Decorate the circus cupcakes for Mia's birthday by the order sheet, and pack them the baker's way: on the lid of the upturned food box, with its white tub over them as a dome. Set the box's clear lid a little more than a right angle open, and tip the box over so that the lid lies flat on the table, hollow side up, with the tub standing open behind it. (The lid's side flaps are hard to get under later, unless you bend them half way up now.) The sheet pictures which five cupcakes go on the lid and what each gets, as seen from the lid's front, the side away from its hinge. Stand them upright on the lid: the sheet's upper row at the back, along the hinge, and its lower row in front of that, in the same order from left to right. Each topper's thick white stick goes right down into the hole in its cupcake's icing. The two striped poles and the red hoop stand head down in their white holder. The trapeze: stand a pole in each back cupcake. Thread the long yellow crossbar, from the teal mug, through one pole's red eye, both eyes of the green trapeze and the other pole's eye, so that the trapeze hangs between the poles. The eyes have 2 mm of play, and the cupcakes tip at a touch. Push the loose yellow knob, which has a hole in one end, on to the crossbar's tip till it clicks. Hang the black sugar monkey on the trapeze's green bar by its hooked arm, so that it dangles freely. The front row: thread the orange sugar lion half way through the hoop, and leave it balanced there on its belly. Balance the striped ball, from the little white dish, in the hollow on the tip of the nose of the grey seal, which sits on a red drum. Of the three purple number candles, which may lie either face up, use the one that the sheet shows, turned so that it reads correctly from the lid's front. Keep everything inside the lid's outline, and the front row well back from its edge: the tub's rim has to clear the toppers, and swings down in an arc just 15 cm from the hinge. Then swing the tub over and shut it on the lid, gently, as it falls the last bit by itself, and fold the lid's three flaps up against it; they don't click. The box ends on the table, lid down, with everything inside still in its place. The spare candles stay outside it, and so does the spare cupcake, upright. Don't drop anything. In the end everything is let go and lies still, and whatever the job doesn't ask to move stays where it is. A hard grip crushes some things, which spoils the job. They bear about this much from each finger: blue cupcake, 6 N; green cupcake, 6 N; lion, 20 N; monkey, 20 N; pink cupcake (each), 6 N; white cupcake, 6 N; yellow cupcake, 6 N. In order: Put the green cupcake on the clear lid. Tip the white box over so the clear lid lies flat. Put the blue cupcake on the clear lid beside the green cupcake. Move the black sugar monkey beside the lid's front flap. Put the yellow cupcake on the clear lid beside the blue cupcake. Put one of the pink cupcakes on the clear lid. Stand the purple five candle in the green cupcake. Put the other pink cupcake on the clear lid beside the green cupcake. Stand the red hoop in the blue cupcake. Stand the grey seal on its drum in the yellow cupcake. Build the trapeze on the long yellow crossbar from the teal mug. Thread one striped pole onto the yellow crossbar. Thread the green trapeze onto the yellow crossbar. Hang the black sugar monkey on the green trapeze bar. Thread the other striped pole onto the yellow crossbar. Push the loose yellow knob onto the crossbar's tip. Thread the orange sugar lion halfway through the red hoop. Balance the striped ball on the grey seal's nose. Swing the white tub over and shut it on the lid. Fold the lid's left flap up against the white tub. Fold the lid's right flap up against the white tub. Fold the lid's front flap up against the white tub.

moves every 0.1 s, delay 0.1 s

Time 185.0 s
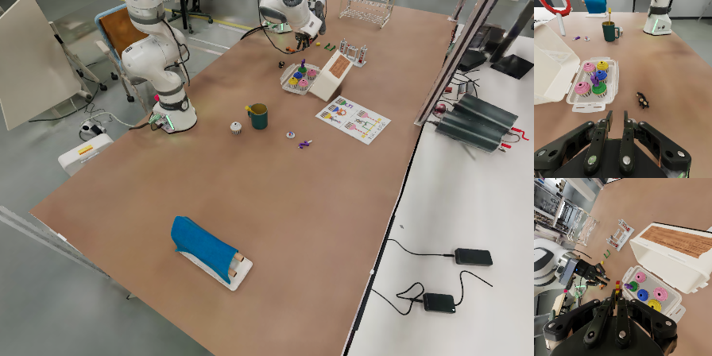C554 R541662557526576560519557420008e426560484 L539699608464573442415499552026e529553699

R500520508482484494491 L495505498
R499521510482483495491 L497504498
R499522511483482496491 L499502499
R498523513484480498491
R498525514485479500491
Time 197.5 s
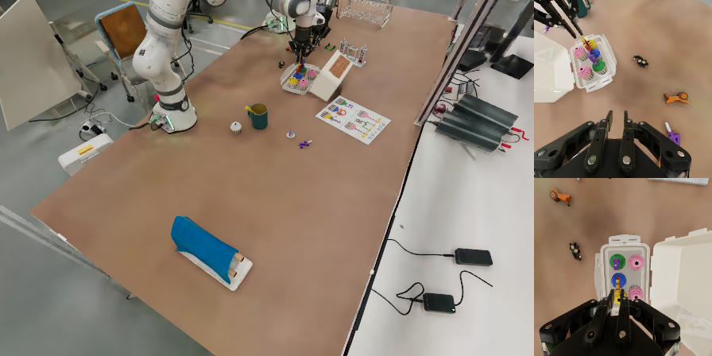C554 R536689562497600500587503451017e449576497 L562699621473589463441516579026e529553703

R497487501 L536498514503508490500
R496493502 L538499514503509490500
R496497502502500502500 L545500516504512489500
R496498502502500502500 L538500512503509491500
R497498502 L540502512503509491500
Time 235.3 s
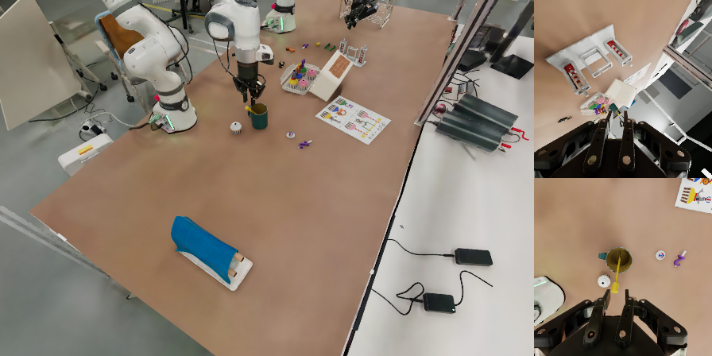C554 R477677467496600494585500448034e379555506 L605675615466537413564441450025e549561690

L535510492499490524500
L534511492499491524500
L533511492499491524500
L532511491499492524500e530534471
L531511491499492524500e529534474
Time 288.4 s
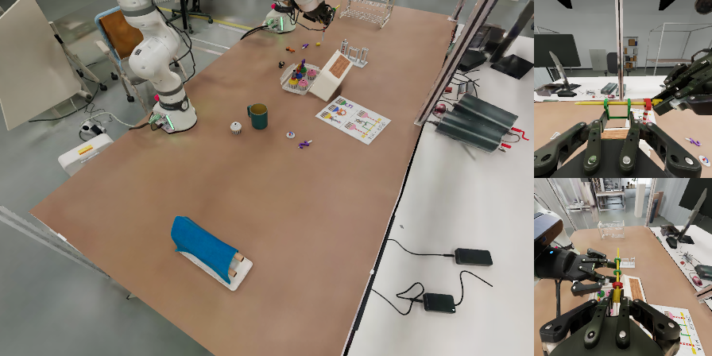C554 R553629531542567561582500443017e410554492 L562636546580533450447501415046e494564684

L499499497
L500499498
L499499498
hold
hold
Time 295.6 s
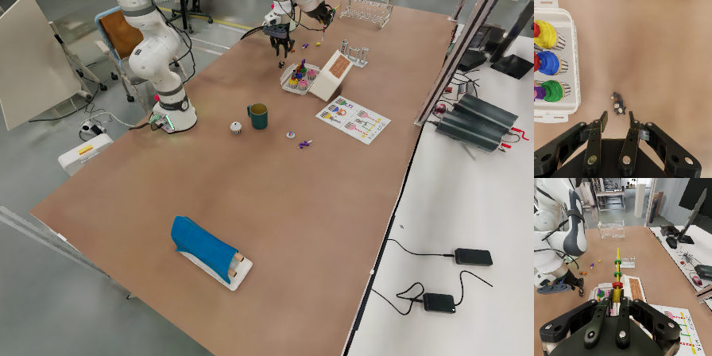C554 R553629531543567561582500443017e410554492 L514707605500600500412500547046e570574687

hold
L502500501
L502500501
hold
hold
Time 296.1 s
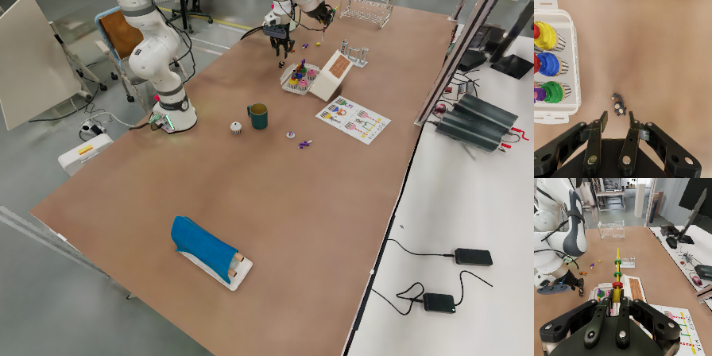C554 R553629531543567561582500443017e410554492 L514707605500600500412500548046e570574686

hold
hold
L499509501
R500500501501500499490 L499516502500501500500
L498521502
L495518501
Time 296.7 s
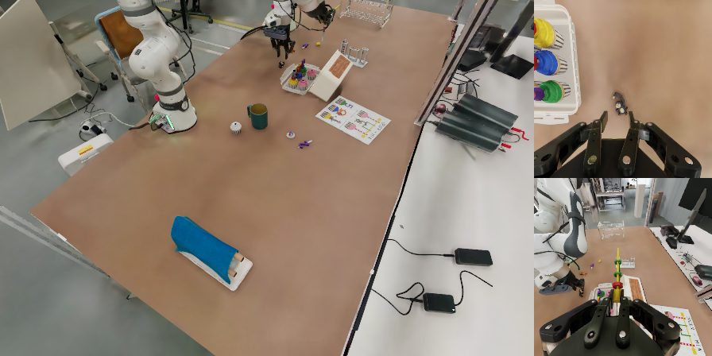C554 R553629531543566561582500443017e410554492 L515709606502600501413501549046e570575685

L493515499
L493512497498498502500
L494511496498498502500
R499502500 L495510496498498502500
R499502499 L495510496498498502500
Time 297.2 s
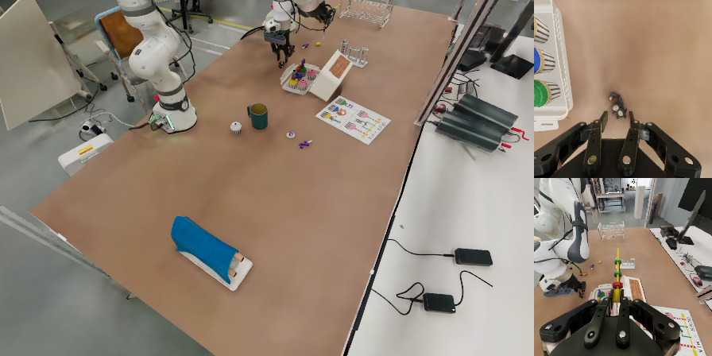C554 R553629532543566562582500443017e410554492 L515715607502600502413501550046e572578682

R499502499 L495507496498498502500
L495506496498498502500
L495505496498498502500
L495504496498498502500
L495502496498497501500
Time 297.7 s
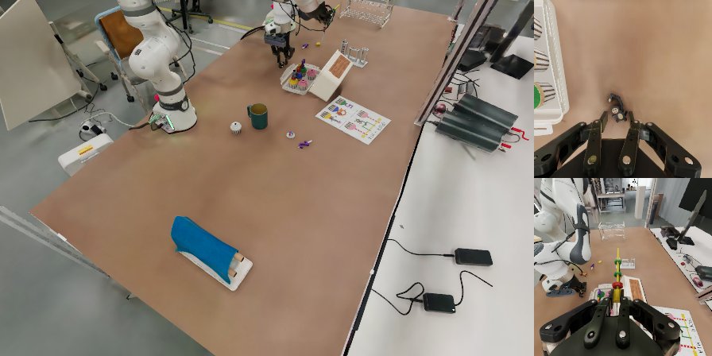C554 R553629532543566562582500443017e410554492 L515718607502600502414500550046e572580680

L495501496498497501500
L495500496498498501500
L495499496498498501500
L496499496498498501500
L497499497498498501500
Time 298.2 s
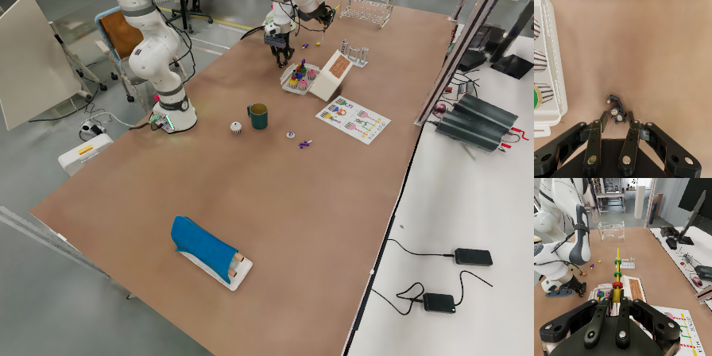C554 R553629531543566562582500443017e410554492 L514719606501600502413500550046e572580679

L498499498
hold
hold
hold
L502499501
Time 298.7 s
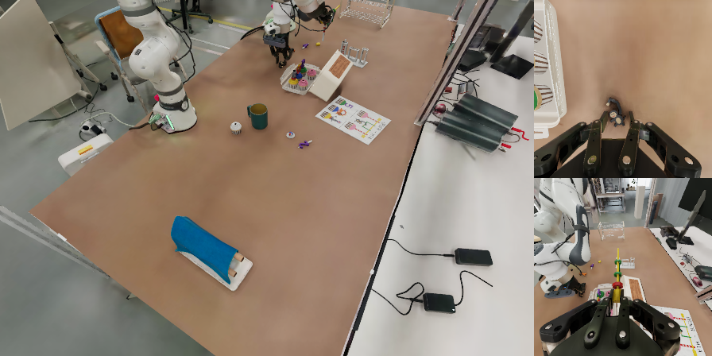C554 R553629531543566562582500443017e410554492 L513719605500600500412500548046e572580679

L502500501
L502500501
L502500501
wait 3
L500500502500500500487
L499500502500500500487
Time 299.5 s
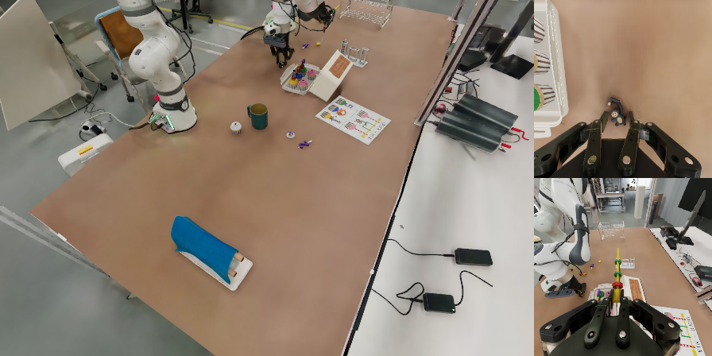C554 R553629531543566562582500443017e410554492 L514718605501600500413501548044e571580679

L499500501500500500490
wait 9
L500494500
L500488500
L500482500
L501477501
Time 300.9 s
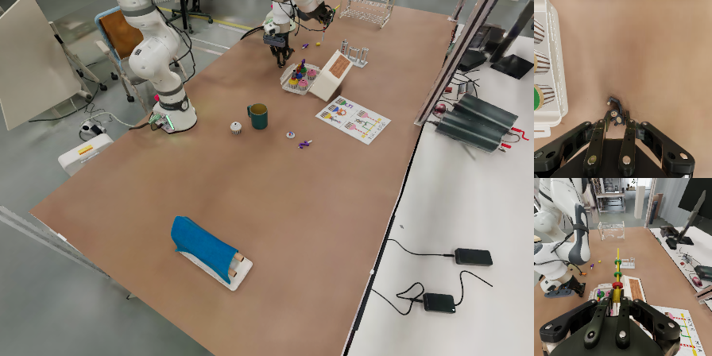C554 R553629531543566562582500443017e410554492 L513718605501600499413501549033e571579679

L503481503
L505487505
L505493507503501500500
L504495507503501500500
L503496507503501501500
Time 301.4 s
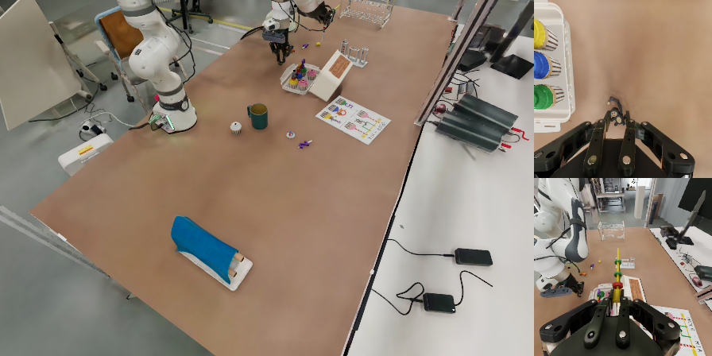C554 R553629531543566562582500443017e410554492 L513713604501600498412502548033e570577682

L503496505
L503497503
L502499501
hold
hold
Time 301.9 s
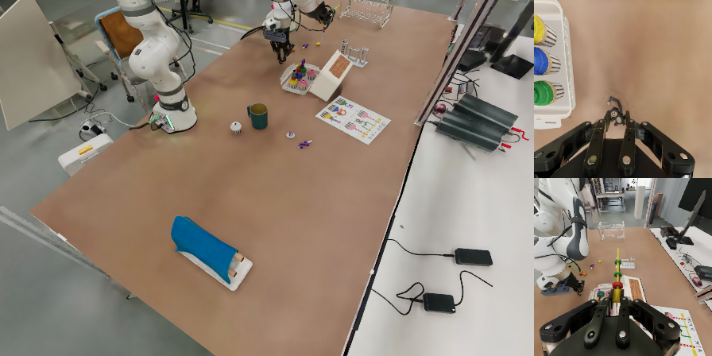C554 R553629531543566562582500443017e410554492 L514712606500600500412500548033e571576684

hold
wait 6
L498480499
L498460499
L501442499
L506434499
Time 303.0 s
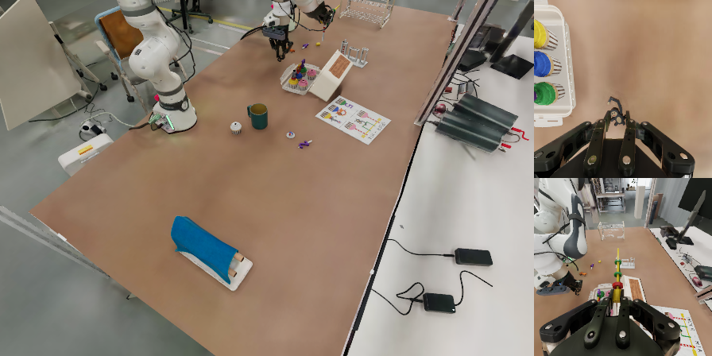C554 R553629531543566562582500443017e410554492 L512706606499600501413498548033e571575686

L510454501
L509475503
L507494504
L504500504
L504501502
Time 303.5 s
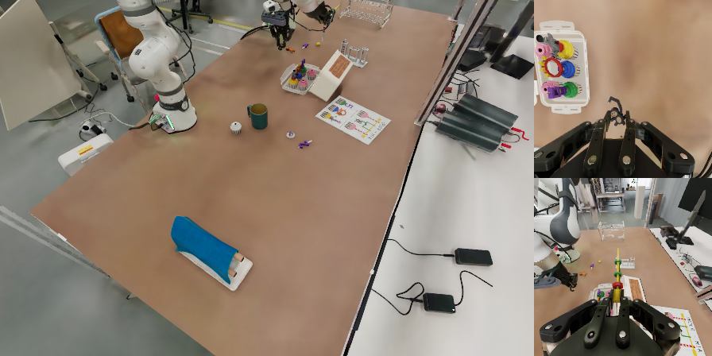C554 R553629531543566562582500443017e410554492 L513692605500600500413500549033e570571695

L504500501
L504499500
L503499500
hold
hold
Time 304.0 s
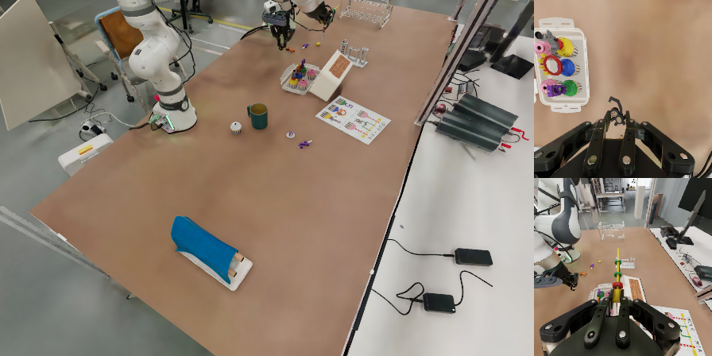C554 R553629531543566562582500443017e410554492 L514692606500600500413500548033e571571696

hold
L499500500e498499499
L500502502502500500500e498499498
L501505505503501501500e498499497
L502507508506502502500e498500496
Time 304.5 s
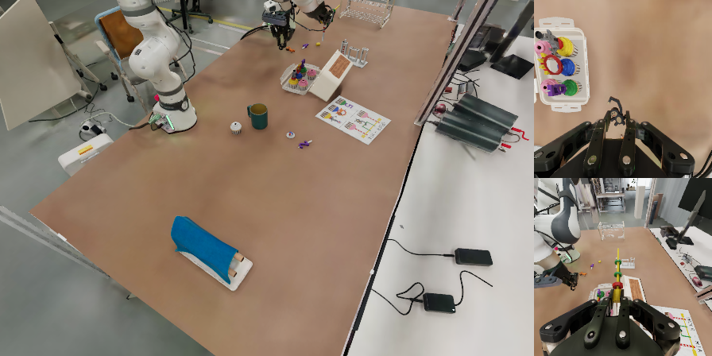C554 R553629531543566562582500443017e410554492 L514692606500600501413500549033e570570696

L503511512508502503500e498500495
L504514516510502504500e498501494
L504516518512503506500e498501492
L502517521513504507500e497501490
L501517523514504509500e496501489
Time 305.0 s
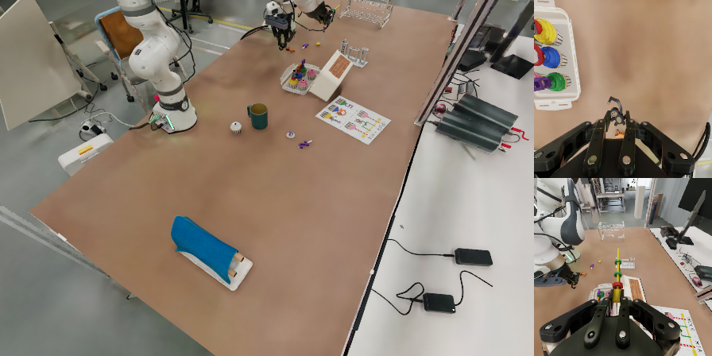C554 R553629531543566562582500443017e410554492 L514695612494599511414490550033e569569696

L500515523515505510500e494500488
L499513523515505512500e493500487
L499511522515505513500e492499487
L498509521514504515500e492499487
L496507520513504517500e491499487
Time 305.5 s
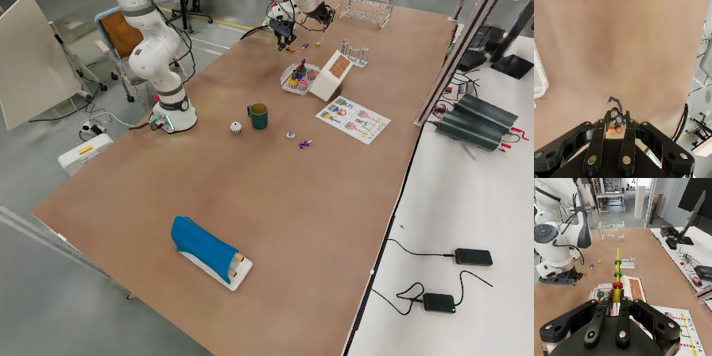C554 R553629531543566562582500443017e410554492 L513700623479593529420467550033e568569694

L495504518511503519500e491498488
L494501515509503521500e490498488
L493497511507502523500e489497488
L493494506504500524500e488497488
L492491501501499524500e488497489
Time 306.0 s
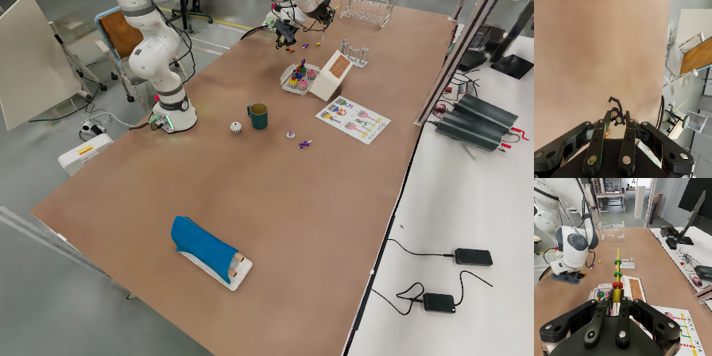C554 R553629531543566562582500443017e410554492 L510701629455580539434440545033e565568692

L493489495498498525500e488496490
L494486489495496525500e487496490
L496483482492495525500e487496490
L499480476488493524500e487496492
L502478470484492522500e487495493
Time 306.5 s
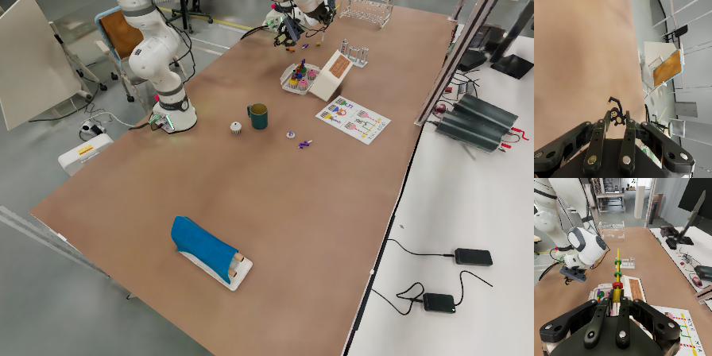C554 R553629531543566562582500443017e410554492 L507696625427562529453424546033e562567690

L506476465481490521500e487495494
L511474460478489519500e487495495
L516472457475488516500e487495496
L521470454473487513500e487494497
L525468452472486511500e487494498
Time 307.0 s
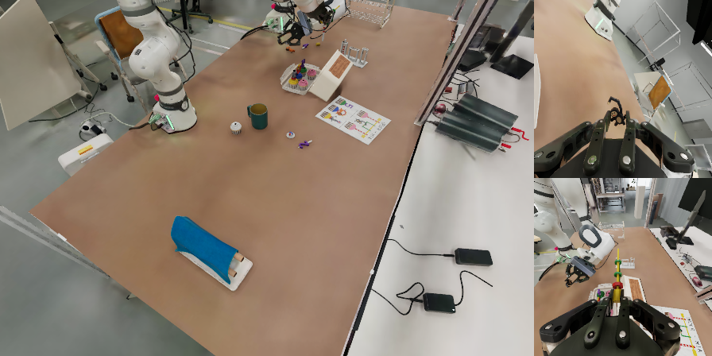C554 R553629531543566562582500443017e410554492 L511686608411546498463430561033e558565689

L530466452471485508500e488495498
L535465452470484506500e489495499
L539464454470484503500e490495500
L543464457470483501500e490496500
L545463460471483499500e491496500
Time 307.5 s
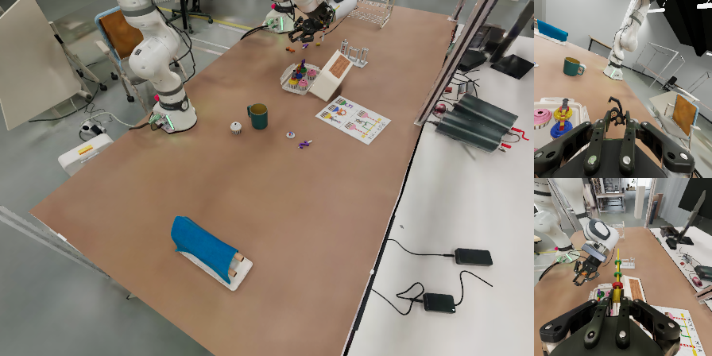C554 R553629531543566562582500443017e410554492 L525673587413530461451456575033e555563690

L546463463472484497500e492496500
L546464467474484496500e493497500
L546465471476485495500e494497500
L544467476478485495500e495498500
L541470480480486494500e496498500
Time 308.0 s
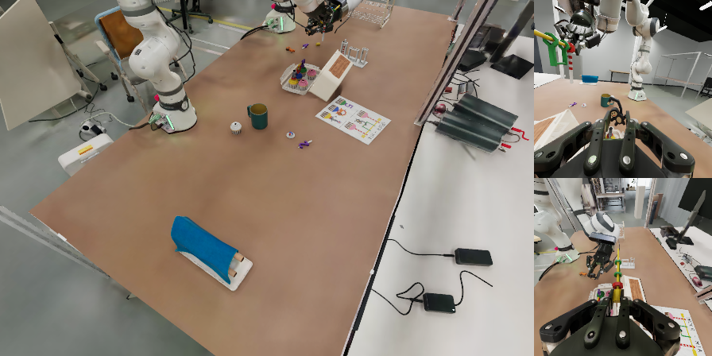C554 R553629531543566562582500443017e410554492 L546657572428515432430488571033e552561692

L538473484482488494500e497499500
L533476488485489495500e497499499
L528480491488491496500e498500499
L522486494490493497500e499500498
L515491496493495498500e500501497
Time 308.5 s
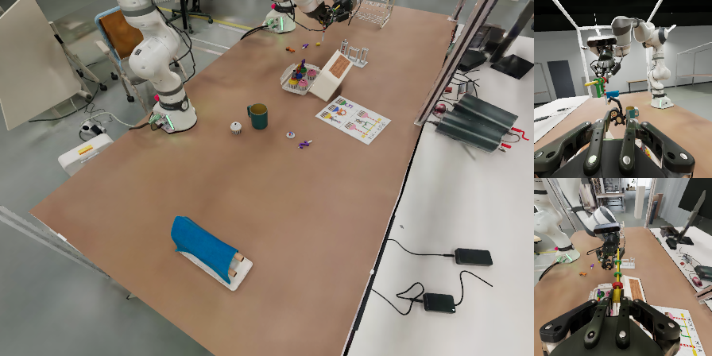C554 R553629531543566562582500443017e410554492 L562645565443504418418511557033e550560693

L508497498496498500500e502502496
L501502500e502502496
L497505501
L496507501501502503500
L495507501501502503500
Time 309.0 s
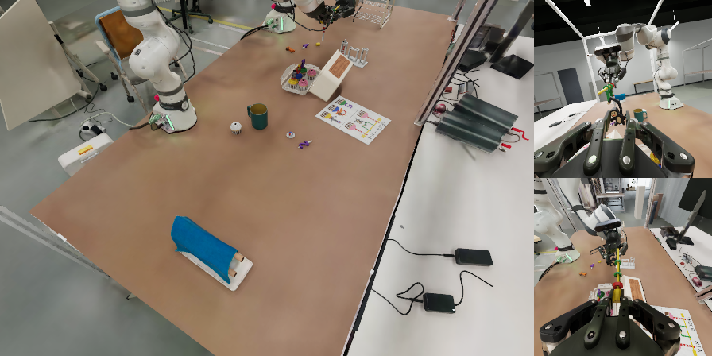C554 R553629531543566562582500443017e410554492 L566641564447501415416518552033e549559693

L495507501501502503500
L496507501501502503500
L497507501502501503500
L498507501
L499504501
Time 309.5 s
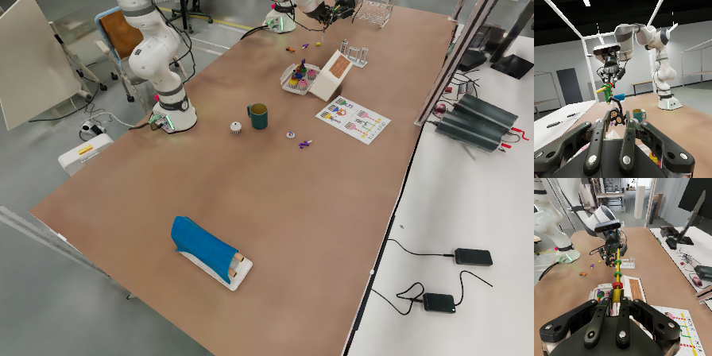C554 R553629531543566562582500443017e410554492 L565642565446500416417517553033e549560693

hold
hold
hold
hold
hold
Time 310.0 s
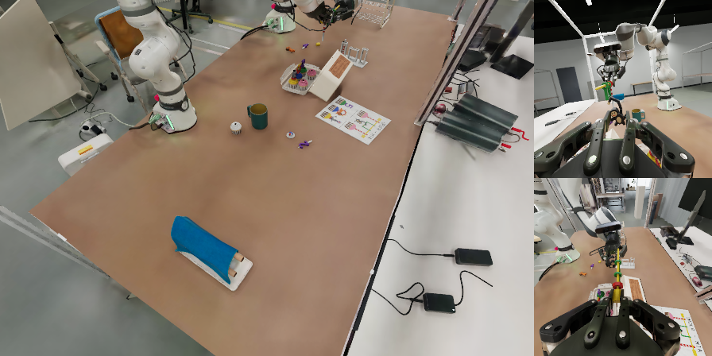C554 R553629531543566562582500443017e410554492 L565643565446500416417514553033e550560692

L497499495
L495499491500501499500
L493498488
L495499488
L497500487
L498501487
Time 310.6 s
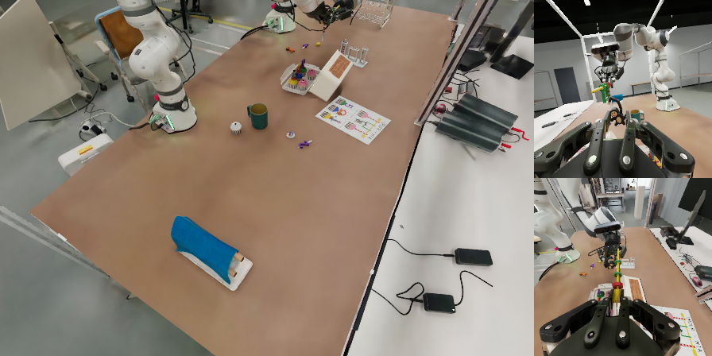C554 R553629531543566562582500443017e410554492 L562642563445500417417515555033e549560692

L498502485500500499500
L498503484
L499504483
L500505485
L502505487
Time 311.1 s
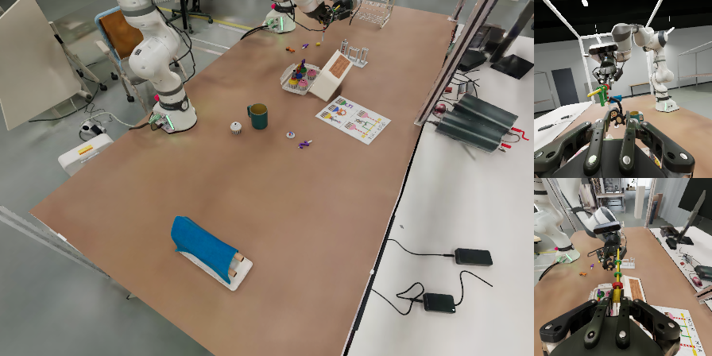C554 R553629531543566562582500443017e410554492 L561642561443499418419515556033e549560691

L503505489
L504504490
L504504491
L503504491
L503503492
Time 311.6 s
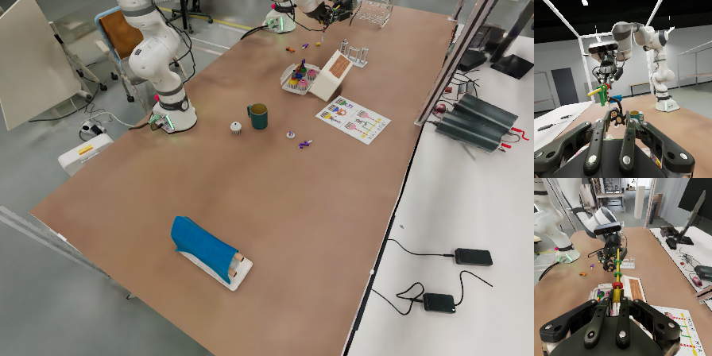C554 R553629531543566562582500443017e410554492 L561642560444500417418515556033e550561690

L502502494
L502501497
hold
hold
hold
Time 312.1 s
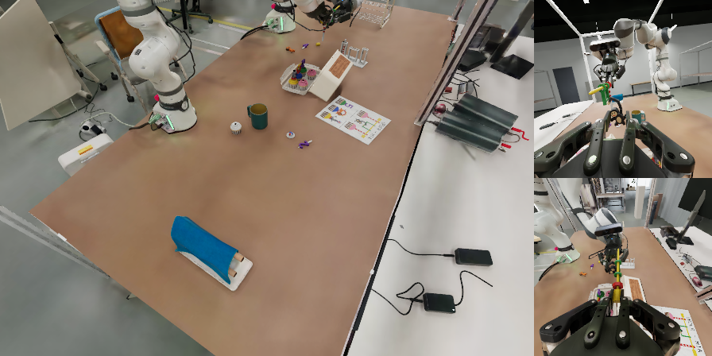C554 R553629531543566562582500443017e410554492 L561643558445500417418515555033e551561689

L501499502
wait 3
L498499501
L498500501
L498500501
hold
hold
L496501499501501500500
L493503496
L489504491
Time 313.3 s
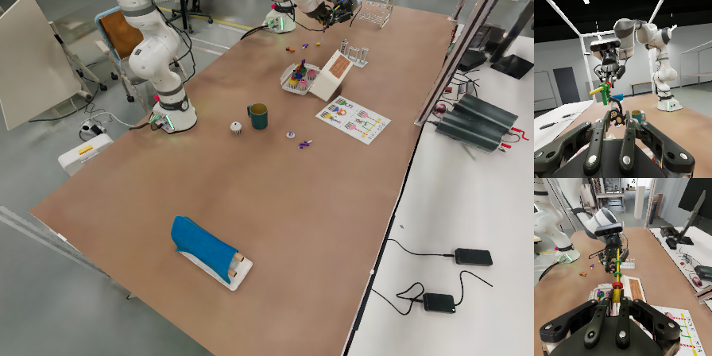C554 R553629531543566562582500443017e410554492 L561643558445500417418515555033e551562689

L487505486
L486505481
L486505477
L490503475
L494503475
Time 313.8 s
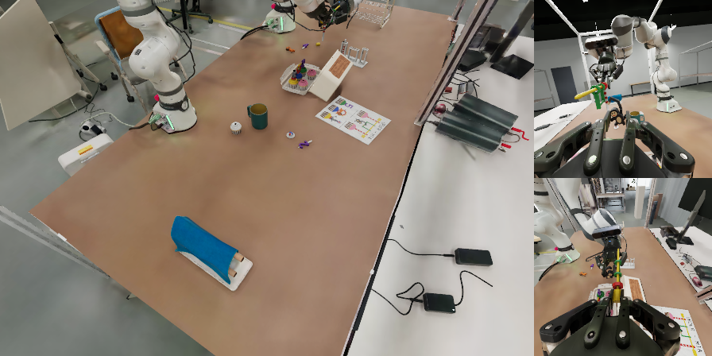C554 R553629531543566562582500443017e410554492 L556643554444500417418514556033e550562688

L502502478
L507501481
L511501484
L512501485
L509502488
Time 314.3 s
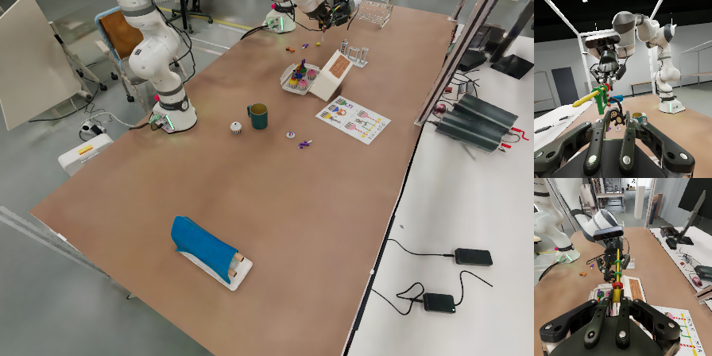C554 R553629531543566562582500443017e410554492 L556642549444500417418516555033e552563686

L508504490
L507505491503501501500
L507507492503501501500
L507508493503502501500
L505510494503502501500
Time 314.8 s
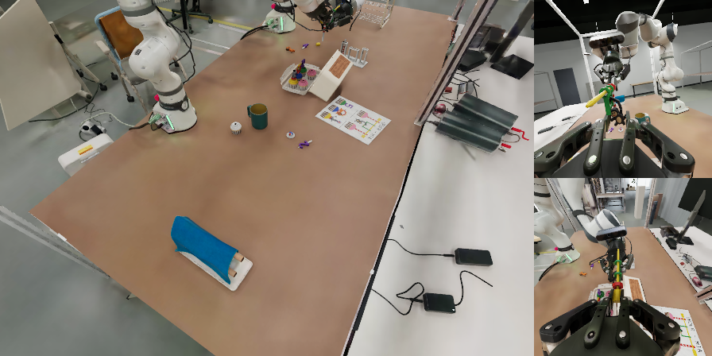C554 R553629531543566562582500443017e410554492 L559642546445499417418516554033e553565684

L503512496503502501500
L501511497503502501500
L501509498503502500500
L501507498503502500500
L501506498503502500500
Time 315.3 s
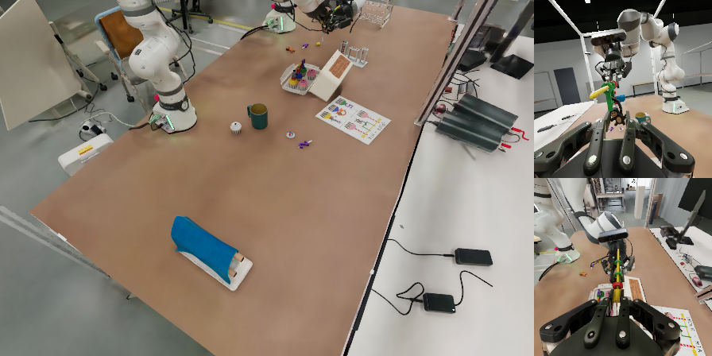C554 R553629531543566562582500443017e410554492 L560644546445499416417515554033e555566683

L501506498503502500500
L501506498503502500500
L500505498503502500500
L500503498
L499502498
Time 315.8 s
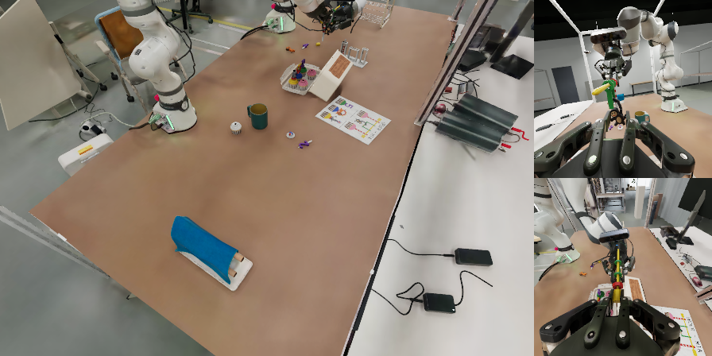C554 R553629531543566562582500443017e410554492 L560645546444501417418514556033e555566683

hold
hold
hold
hold
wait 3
L500499501499500500514
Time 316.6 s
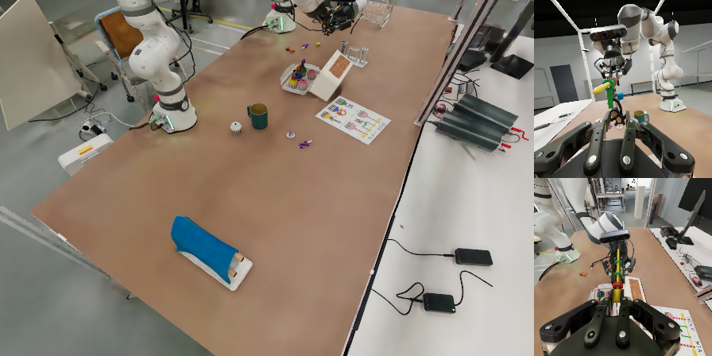C554 R553629531543566562582500443017e410554492 L560645545443502418418514556033e555567682

L500499501500500500514
L500499501500500500511
hold
hold
hold
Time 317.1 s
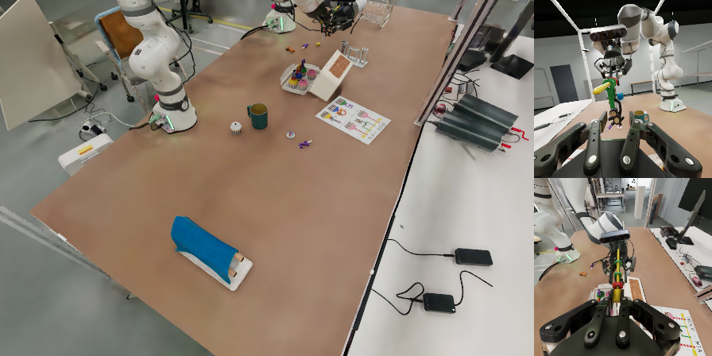C554 R553629531543566562582500443017e410554492 L560645545443502418418514556047e555567682

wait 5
L507499512
L514499522
L520498532
L522497539
L521496542
L519495542
L512497535504499509500
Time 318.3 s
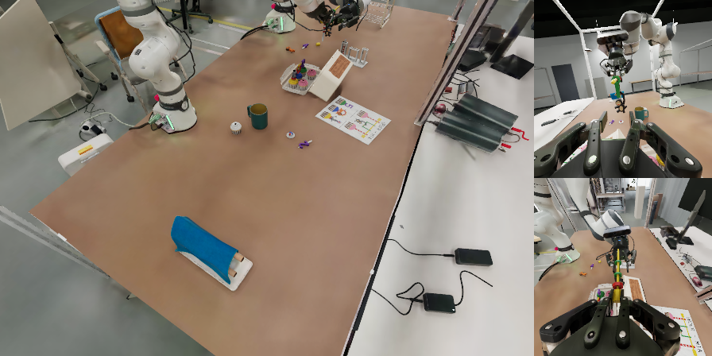C554 R553629531543566562582500443017e410554492 L569646555444503417418514556047e556565686

L506498527509499515500
L502500522513498520500
L500501521514498522500
L502503522515498523500
L503504524515498523500
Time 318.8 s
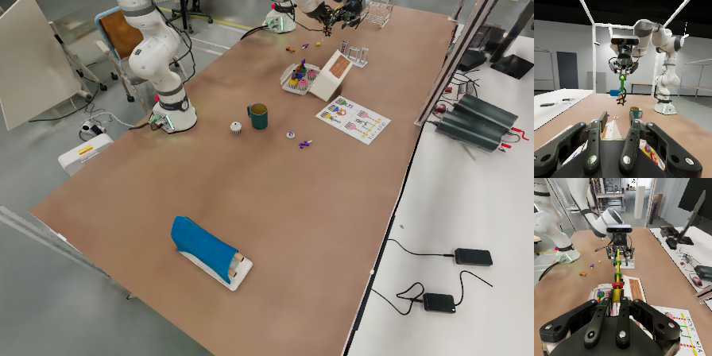C554 R553629531543566562582500443017e410554492 L574648563446504416416491554047e556564690

L505505525515498524500
L505505525515497524500
L506506526514497524500
L506506527514497524500
L506507528514497524500
